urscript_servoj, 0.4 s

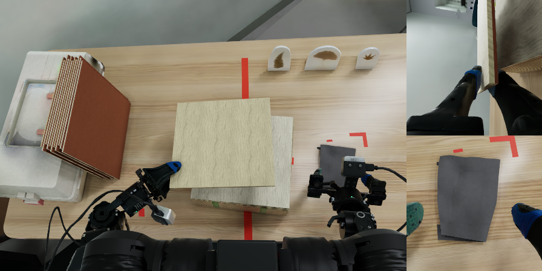R joints -22 21 -7 84 23 -9 -10, 249 -241 43, 74 -10 -67, -11 -99 3, 94. L joints 12 -34 11 63 46 31 -61, 246 150 143, 63 -78 -5, -15 -6 -99, 5. Camera 1 5 928, 37 10 -92, 2 -99 -11
servoj([-0.3909, 0.3696, -0.1144, 1.4644, 0.4069, -0.1639, -0.1823]) # right
rq_move(2) # right
servoj([0.2151, -0.6015, 0.1935, 1.1067, 0.8057, 0.5486, -1.0615]) # left
rq_move(242) # left

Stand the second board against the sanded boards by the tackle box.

servoj([-0.3904, 0.3695, -0.1127, 1.4644, 0.4082, -0.1633, -0.1823]) # right
rq_move(0) # right
servoj([0.4609, -0.6076, 0.0390, 1.4544, 0.6684, 0.2759, -0.8652]) # left
rq_move(255) # left
